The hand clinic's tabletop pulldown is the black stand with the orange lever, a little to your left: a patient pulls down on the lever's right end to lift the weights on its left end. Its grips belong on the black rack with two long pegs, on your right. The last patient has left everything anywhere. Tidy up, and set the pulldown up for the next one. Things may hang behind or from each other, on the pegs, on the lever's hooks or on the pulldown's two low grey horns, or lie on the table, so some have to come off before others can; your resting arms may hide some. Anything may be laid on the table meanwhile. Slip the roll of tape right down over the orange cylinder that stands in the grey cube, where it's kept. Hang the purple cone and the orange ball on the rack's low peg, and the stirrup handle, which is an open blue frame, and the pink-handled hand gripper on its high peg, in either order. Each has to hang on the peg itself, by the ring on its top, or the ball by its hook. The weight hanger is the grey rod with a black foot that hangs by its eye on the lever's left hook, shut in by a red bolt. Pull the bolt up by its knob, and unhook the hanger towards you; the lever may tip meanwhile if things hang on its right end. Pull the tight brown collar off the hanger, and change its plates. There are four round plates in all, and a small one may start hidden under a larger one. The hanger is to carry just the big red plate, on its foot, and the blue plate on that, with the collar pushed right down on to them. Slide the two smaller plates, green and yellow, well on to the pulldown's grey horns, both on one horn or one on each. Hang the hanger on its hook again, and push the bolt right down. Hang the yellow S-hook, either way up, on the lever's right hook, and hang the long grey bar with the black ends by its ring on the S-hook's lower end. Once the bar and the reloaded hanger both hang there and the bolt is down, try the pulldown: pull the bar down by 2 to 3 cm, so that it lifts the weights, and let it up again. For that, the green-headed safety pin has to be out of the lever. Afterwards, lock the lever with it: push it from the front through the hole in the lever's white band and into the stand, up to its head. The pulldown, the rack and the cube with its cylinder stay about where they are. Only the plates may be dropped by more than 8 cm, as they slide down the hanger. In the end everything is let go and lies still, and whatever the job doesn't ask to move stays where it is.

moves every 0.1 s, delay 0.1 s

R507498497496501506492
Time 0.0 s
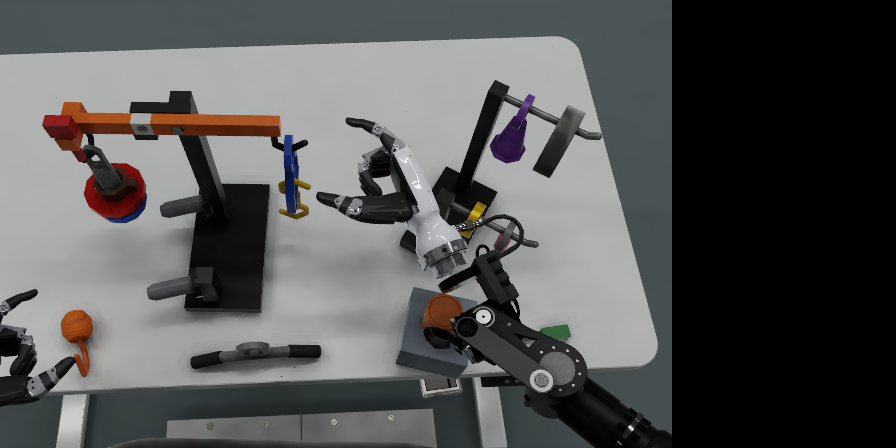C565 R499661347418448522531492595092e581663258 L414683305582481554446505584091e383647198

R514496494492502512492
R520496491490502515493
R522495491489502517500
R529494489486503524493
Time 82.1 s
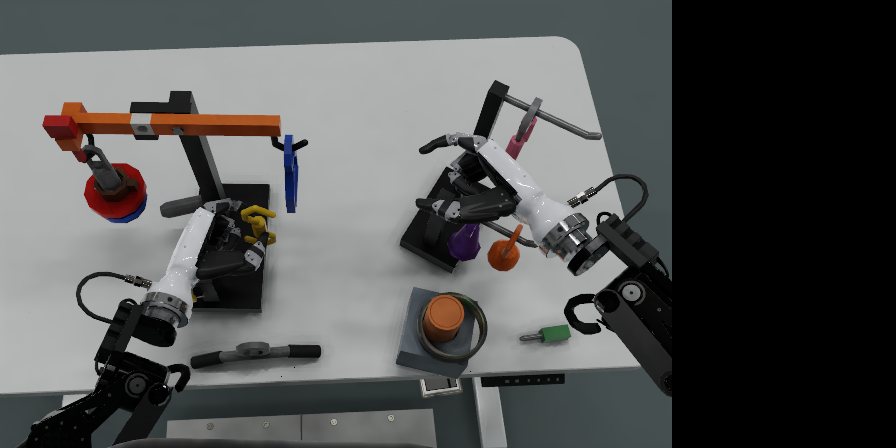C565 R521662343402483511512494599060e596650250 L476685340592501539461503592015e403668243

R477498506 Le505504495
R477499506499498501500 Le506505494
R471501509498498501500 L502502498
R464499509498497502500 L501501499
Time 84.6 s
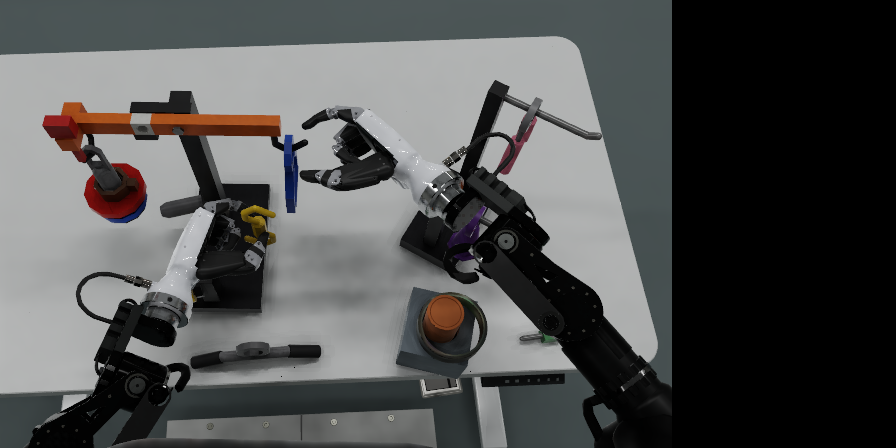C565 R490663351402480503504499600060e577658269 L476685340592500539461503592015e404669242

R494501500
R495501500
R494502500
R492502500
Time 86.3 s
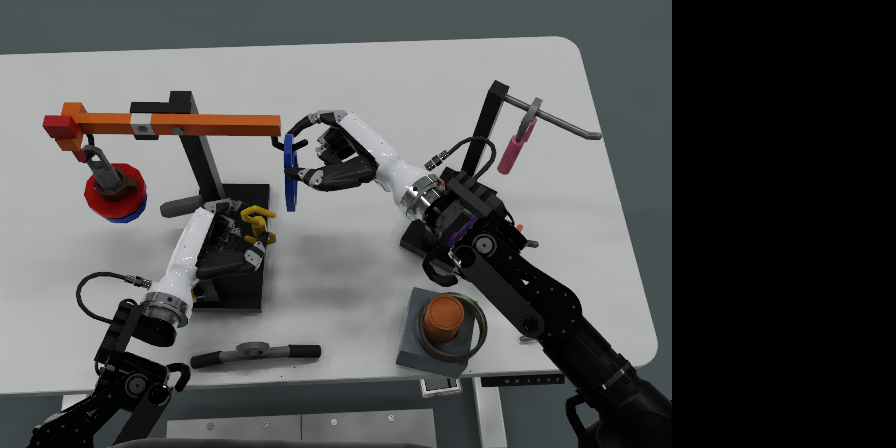C565 R486664351402479504504500600044e575659270 L476685340592500539461503592015e404669242

R512486500
R514491501
R514495501
R511495500
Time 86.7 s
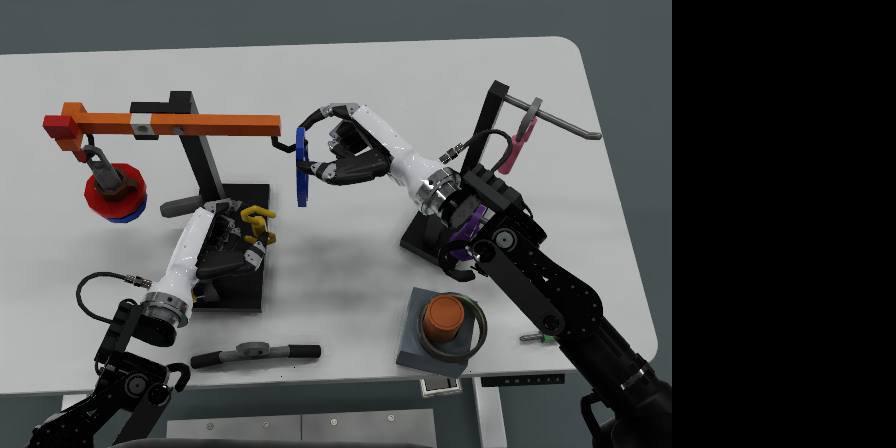C565 R490660351402479504504500600044e578658269 L476685340592500539461503592015e404669242

R508496500
R508497500
R508499500
R508499500
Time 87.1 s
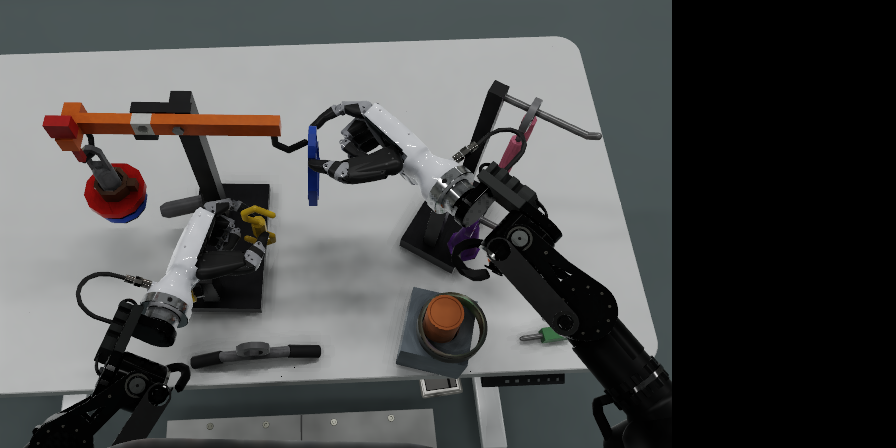C565 R494659351402479504504500600044e580657268 L476685340592500539461503592015e404669242

R508499500
R506499501
R502499501
hold
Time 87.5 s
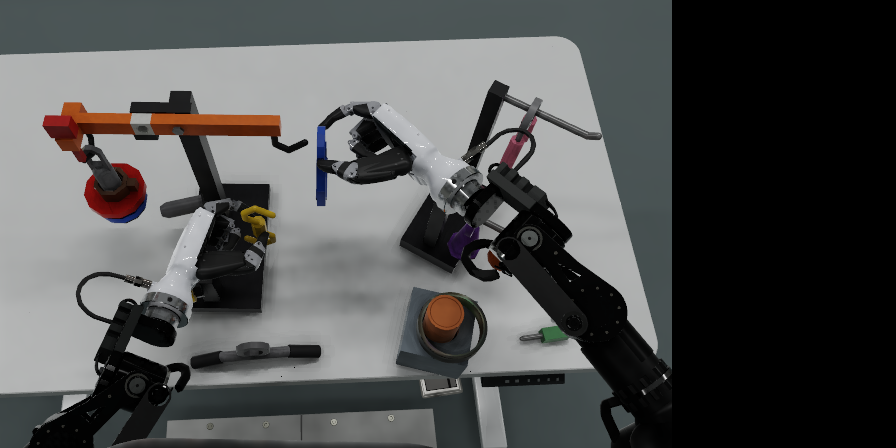C565 R495659351402479504504500600044e582656267 L476685340592500539461503592015e405669242

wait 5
R513498497500501500490 L504497502491499492490
R525497493500502501490 L508495503483499484490
R542498489500505501490 L514490505477500476490
R551498486501506501490 L516489507472500471490
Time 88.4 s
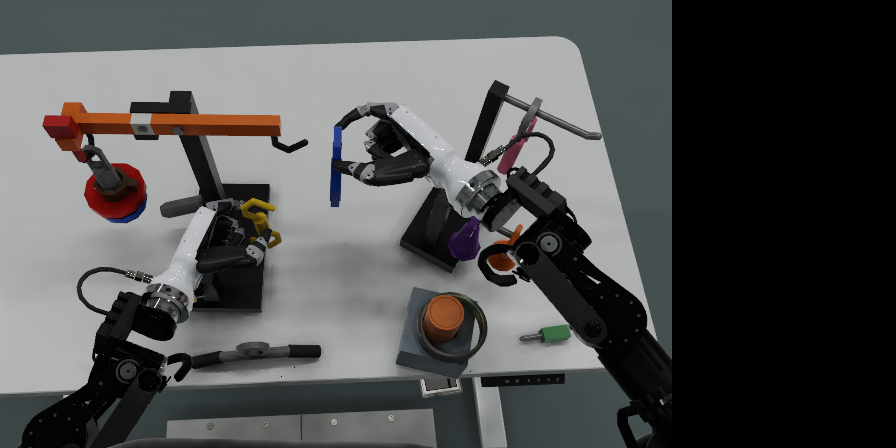C565 R504657348403477507507500600044e587654261 L477684341590491542463532587015e406669245

R559498485501508501490 L517487507471499470490e507494522
R562498484500508501490 L517488507471498470490e505492524
R563499484499509500490 L512488510471497471490
R563499485499510500490 L512489510471496470490
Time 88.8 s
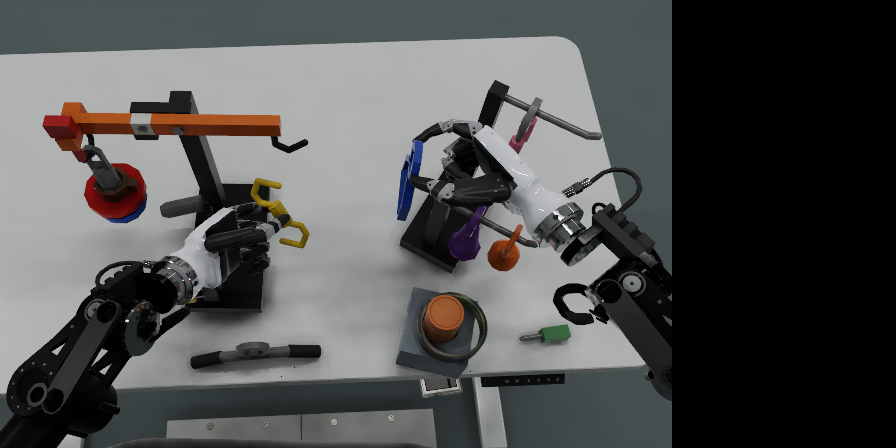C565 R528655342405474518519499598044e598647246 L482680345581474553486579560015e410667251

R562499486499510499490 L515490507472495468490
R563500488499511499490 L511491508472494469490
R563500491498513498490 L509492508472494468490e503494511
R564502494497514498490 L508492508473494468490
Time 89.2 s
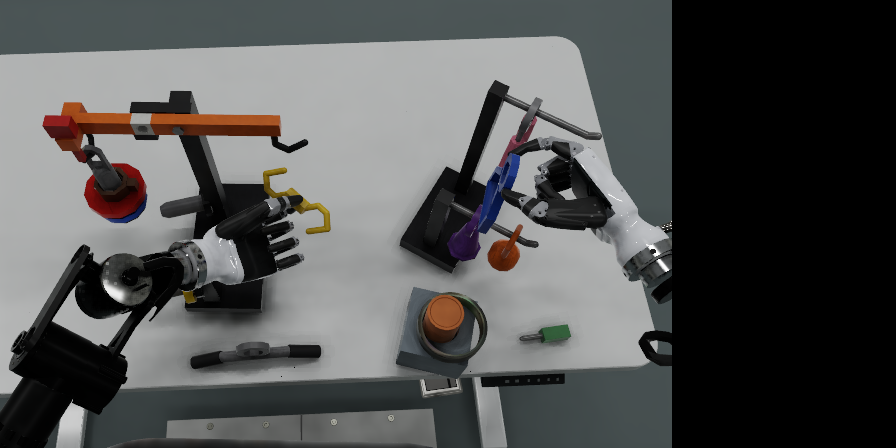C565 R550653337409473531532500595044e605636233 L488678346564467569520594526015e413666256

R562505504496515497490e503482483 L506492508474494468490
R561509513496516496490e501494491 L510493505474494467490
R544509524498511497490 L508493506474494467490
R529512532499507497490 L510494504473494466490e518506497
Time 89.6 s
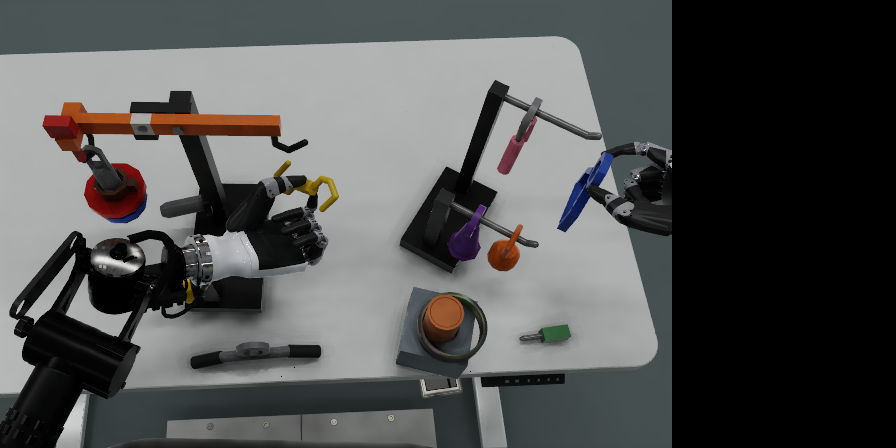C565 R577656341417479551552502585044e606630229 L491674349540474588566574492015e419667257

R513507528500503499490 L508495505473494466490
R505504521 L508496504474494466490
R501502511 L509496502475495469490
R500502504 L507498503477496473490
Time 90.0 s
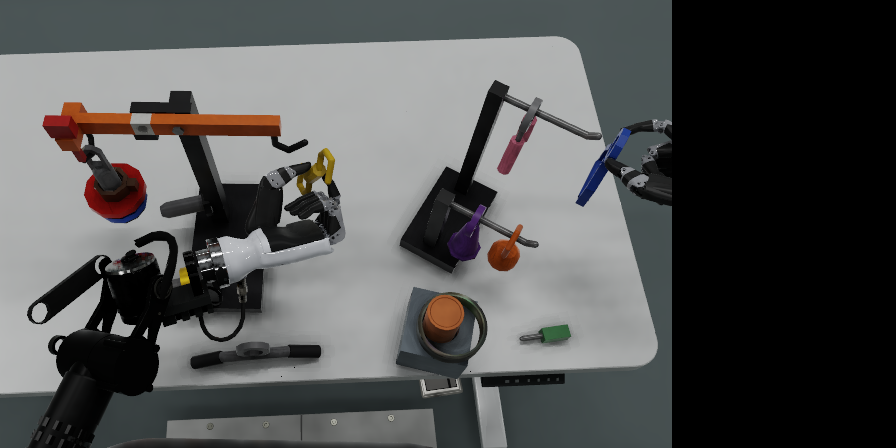C565 R581657350418480554554501584043e605636235 L495671350524495597594528478015e425669256

R499502500 L504498503480496477490
R499503499 L503498504482495479490
R500502499 L503498502487496484490
R500502499 L502499501490498489490
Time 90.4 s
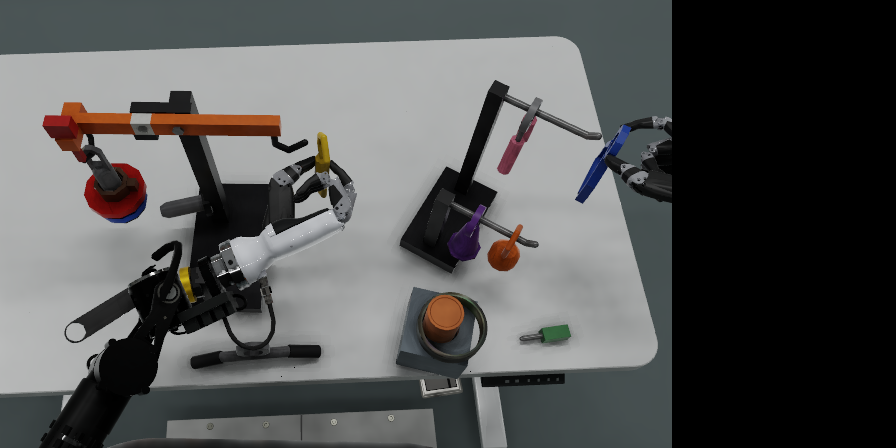C565 R581658350418480554554501584043e605636236 L497669351519514597598493481015e425670255

R499502500 L501500501495499495490
hold
hold
R500502499
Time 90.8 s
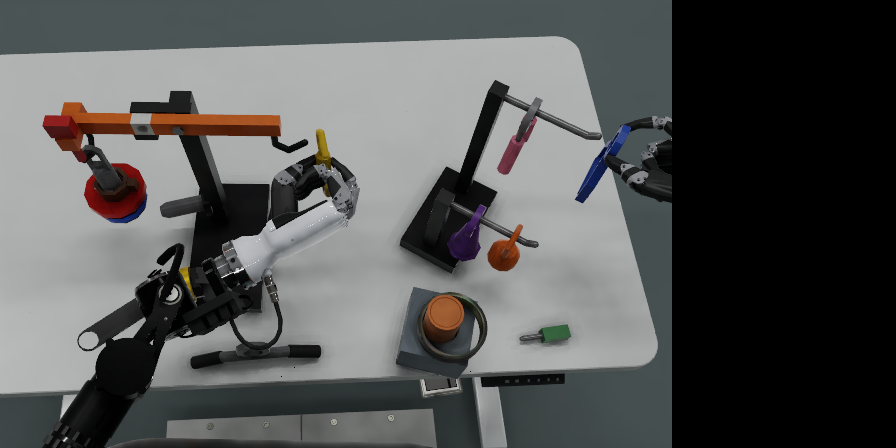C565 R581658350418480553554501584043e605636236 L497669351519518596598488483015e425670255

R500502499
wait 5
R492501504
R485501509
R481500511
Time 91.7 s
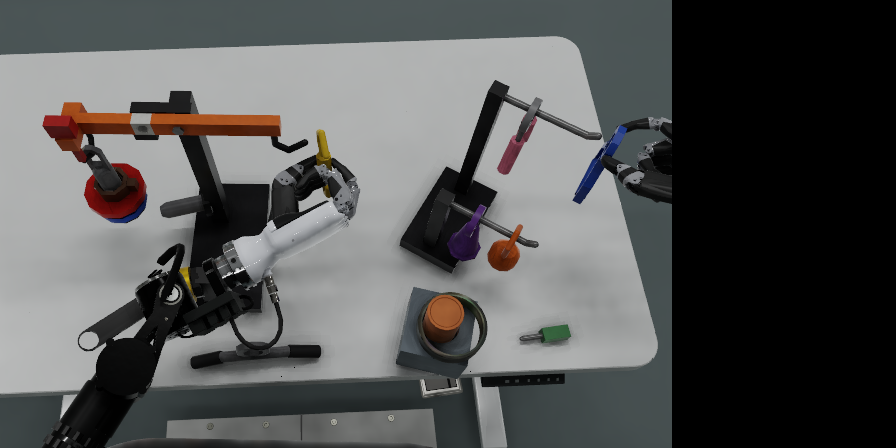C565 R578659351418481554555502584043e604637237 L497669351519518596598488483015e425670255

R484500510
R487500507
R490501506
R491502505
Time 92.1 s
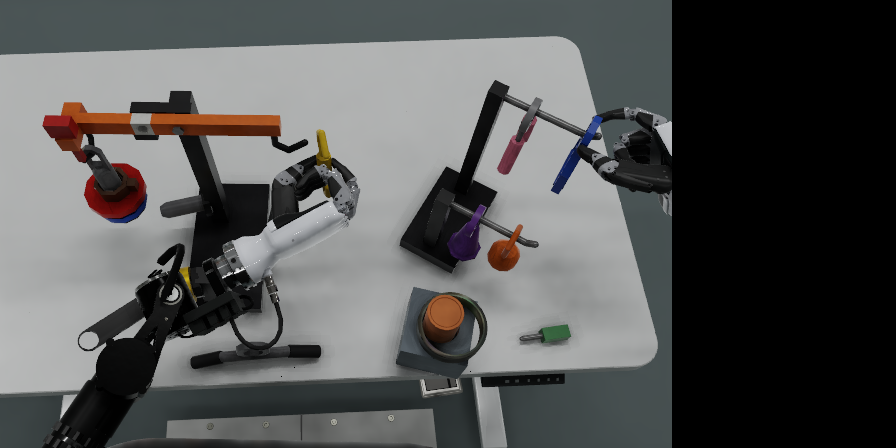C565 R573659355418480553554501584043e603640239 L497669351519518596598488483015e425670255

R493502504
R494502504
R496504503
R497506502
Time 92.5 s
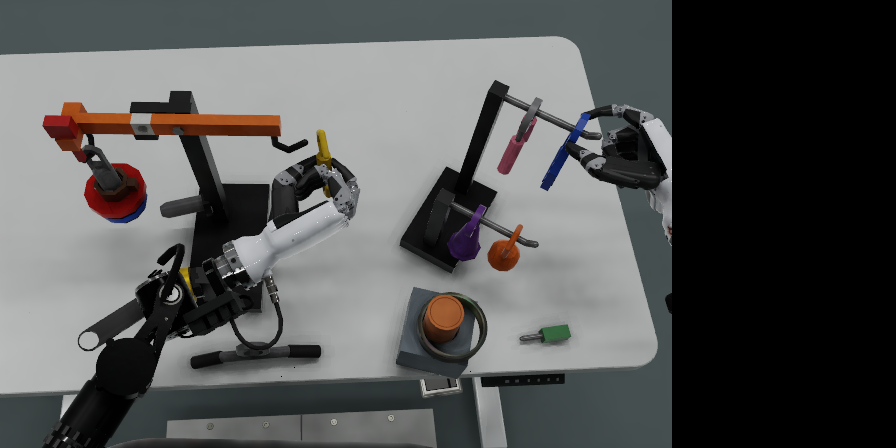C565 R571660356418480553554501584043e602642241 L497669351519518596598488483015e425670255

R499507501
R499503501501499500529
R500501501501500500529
R500500501500500500522
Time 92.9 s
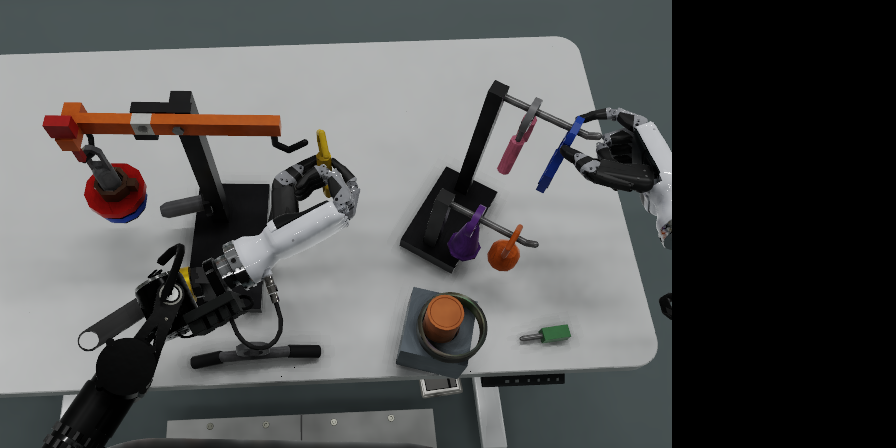C565 R570662356418480553554501584051e602643241 L497669351519518596598488483015e425670255

R500500500500500500506
hold
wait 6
R508497495 L494500500
R516494491 L488499500500499499490
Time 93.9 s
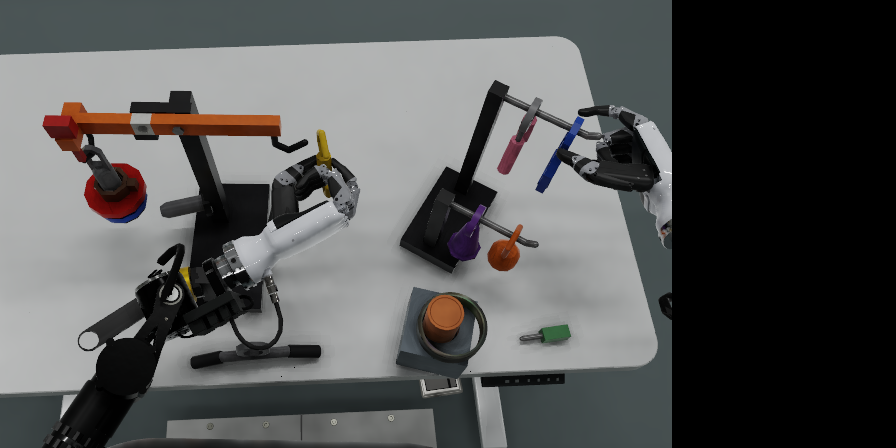C565 R571661355418480553554501584061e602643241 L497669351519518596598488483014e424669255

R513495493 L489499499
R512497494 L489502499e482496502
R512496493 L486503499e478493504
R510497495 L485502503
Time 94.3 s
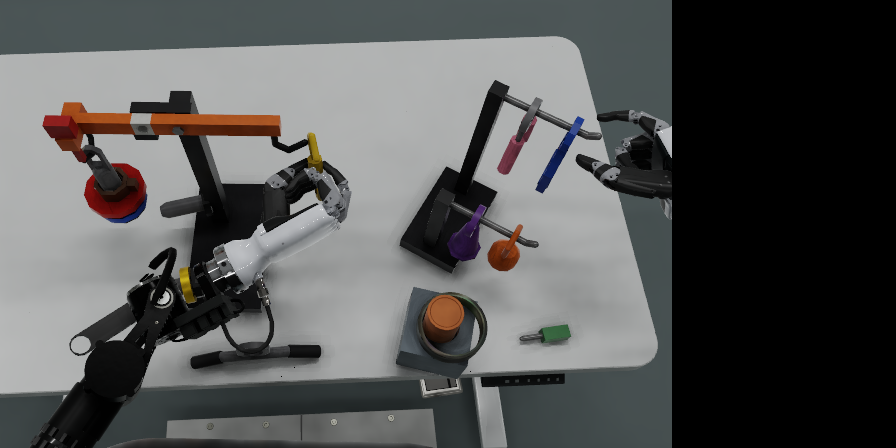C565 R576660353418480553554501584061e603640238 L494669351520518596598486483014e421669255

R504499498 L488503502
L492504500
L491505500e485492505
L493505499e483491506
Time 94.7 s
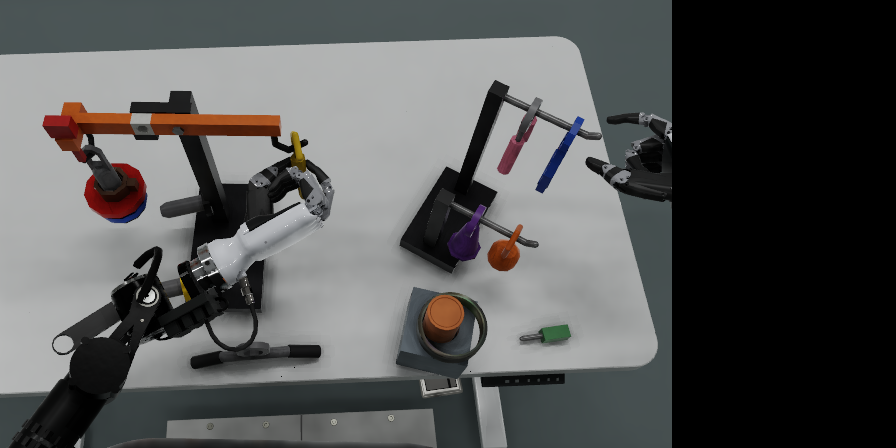C565 R577659352418480553554501584061e604639237 L489671351519518597598487483014e417668255

L491502503
L495503502
L499505500
L499505500
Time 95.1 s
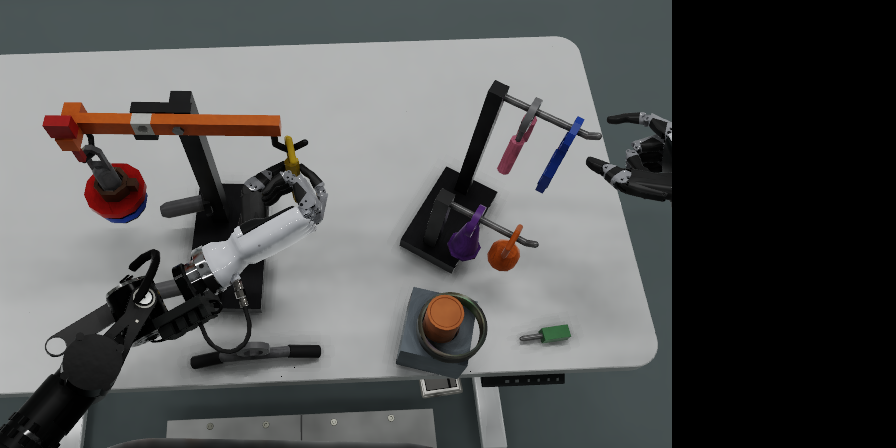C565 R577659352418480553554501584061e604639237 L487673352519518597598487484014e413666257

L500503500e494494505
L500501500500500500528e494494505
L499500501500500501528
L499501500500500500517
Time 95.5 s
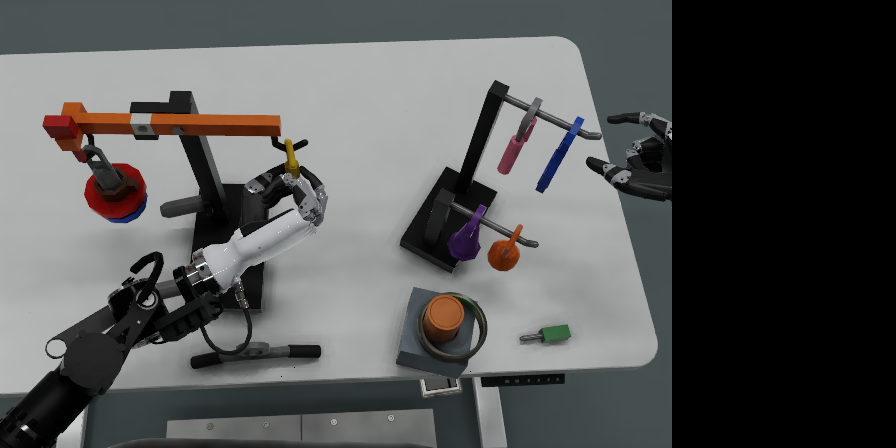C565 R577659352418480553554501584061e604639237 L487674352518518597598487484022e412664258

L500500500500500500505
hold
hold
hold
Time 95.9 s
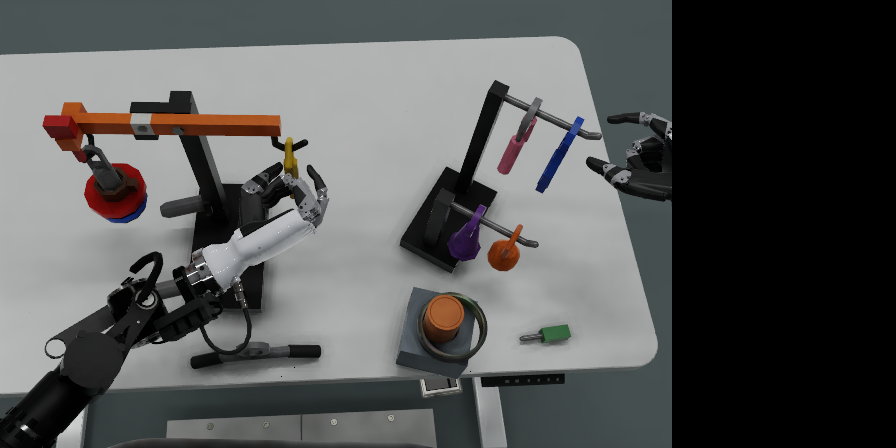C565 R577659352418480553554501584061e604639237 L487674352518518597598488484031e412664258

hold
hold
hold
hold
